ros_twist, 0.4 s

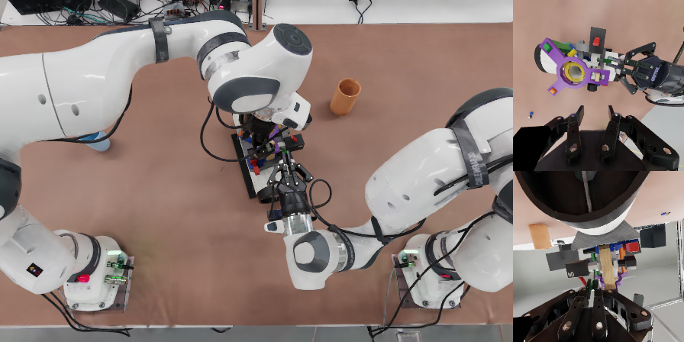R 255 -66 251, 99 13 1, -14 98 15, 8. L 251 32 323, -6 21 -98, -91 -42 -3, 52. Camera -87 14 1038, 35 0 -94, -1 -100 0

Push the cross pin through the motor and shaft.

right_twist: {linear: {x: -0.004, y: 0.000, z: -0.002}, angular: {x: 0.00, y: -0.01, z: 0.00}}
right_gripper: {position: 0.000}
left_twist: {linear: {x: 0.000, y: 0.000, z: 0.000}, angular: {x: 0.00, y: 0.00, z: 0.00}}
left_gripper: {position: 0.052}
